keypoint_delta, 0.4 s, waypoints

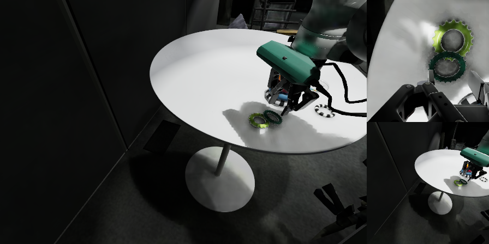R 281 349 387, -1 100 3, -36 -3 93, 50. Camera 408, 0 73 68, 100 0 0

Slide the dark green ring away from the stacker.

R501546500508503474486497535
